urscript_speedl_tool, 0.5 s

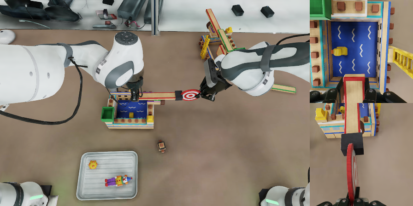R 203 770 433, -53 85 -1, 1 2 100, 6. L -79 765 424, 1 100 0, -1 0 100, 32. Camera 904, 0 89 45, 100 -1 0

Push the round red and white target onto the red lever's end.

speedl(in_tool([-0.010, 0.003, -0.003, -0.01, -0.01, 0.00]), a=5) # right
rq_move(255) # right
speedl(in_tool([0.014, 0.000, 0.003, 0.01, 0.03, 0.00]), a=5) # left
rq_move(255) # left
